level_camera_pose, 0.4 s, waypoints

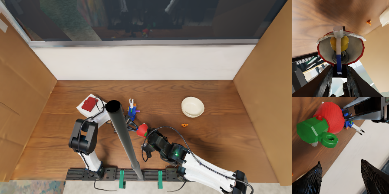R 29 806 291, -30 60 74, -63 -70 32, 62. L -77 891 348, 84 49 -24, 50 -52 69, 20. Camera 1017, -1 83 55, 100 1 0
R507702323470560574437430532062 L481723337584549476550448569020

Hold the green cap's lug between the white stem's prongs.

R507703324473560575438429534062 L477716337589538474522515596000
